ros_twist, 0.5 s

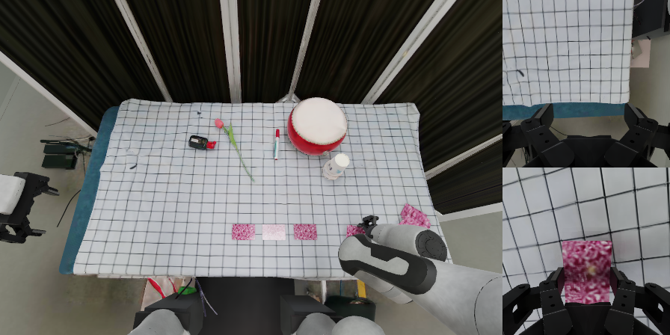R 313 -412 56, 16 -3 -99, -97 17 -16, 52. L 324 469 322, -1 -1 -100, -100 2 1, 85. Camera 234 -16 877, 37 -1 -93, 2 -100 2

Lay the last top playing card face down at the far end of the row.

right_twist: {linear: {x: 0.002, y: 0.148, z: 0.000}, angular: {x: 0.01, y: 0.05, z: 0.06}}
right_gripper: {position: 0.042}
left_twist: {linear: {x: 0.000, y: 0.000, z: 0.000}, angular: {x: 0.00, y: 0.00, z: 0.00}}
left_gripper: {position: 0.085}
